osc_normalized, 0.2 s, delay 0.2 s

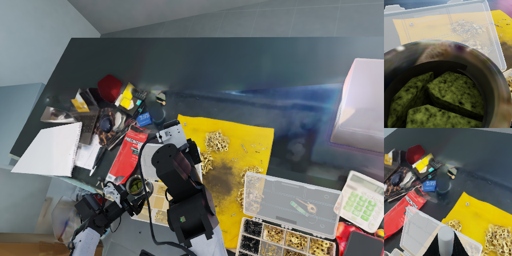R 428 167 345, 57 68 -46, 62 -72 -30, 5. L 268 351 132, 83 -36 -42, -36 -93 10, 71. Camera 322 -140 875, 25 43 -87, 30 -89 -35

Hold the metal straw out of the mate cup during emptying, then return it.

[0.002, 0.003, 0.006, 0.006, -0.005, -0.003, 1.00, -0.055, 0.166, 0.001, 0.002, 0.037, 0.208, 0.36]
